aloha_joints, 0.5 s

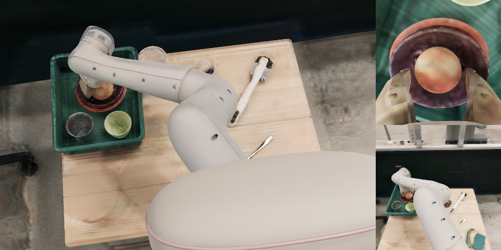R joints 29 67 37 39 -41 74 -153, 770 235 72, 15 8 -98, -47 88 0, 90. Camera 54 110 1362, 38 -8 -92, -20 -98 0
[0.506, 1.170, 0.650, 0.673, -0.719, 1.284, -2.671, 0.60]

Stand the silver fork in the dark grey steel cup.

[0.399, 1.059, 0.719, 0.795, -0.662, 1.302, -2.578, 0.61]
